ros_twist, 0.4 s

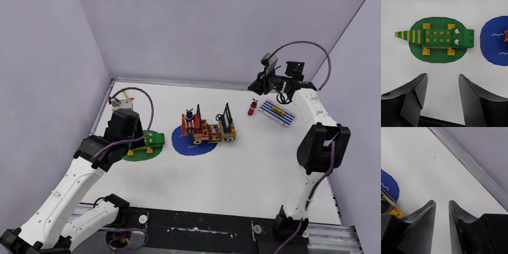R 555 -195 233, 59 70 -40, 77 -64 2, 18. L 235 271 239, 74 15 -65, 22 -97 4, 50. Camera -135 50 882, 56 2 -83, 7 -100 3

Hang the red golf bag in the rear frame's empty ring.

right_twist: {linear: {x: 0.040, y: -0.079, z: -0.062}, angular: {x: 0.03, y: -0.04, z: 0.26}}
right_gripper: {position: 0.018}
left_twist: {linear: {x: 0.000, y: 0.000, z: 0.000}, angular: {x: 0.00, y: 0.00, z: 0.00}}
left_gripper: {position: 0.050}
